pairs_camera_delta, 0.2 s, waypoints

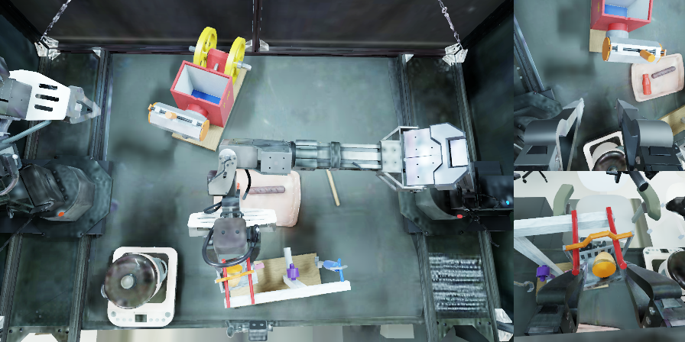R -43 178 601, 0 95 33, -100 2 -5, 42. L -288 -103 540, 25 9 96, 94 21 -27, 33. Camera 850, 4 -22 -97

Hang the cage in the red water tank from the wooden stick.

R: position x=-6 y=-30 z=-1 rotation rx=+0.0 ry=+0.1 rz=+0.4 grip=-1 | L: position x=+0 y=-1 z=+0 rotation rx=+0.0 ry=+0.0 rz=-0.1 grip=+1
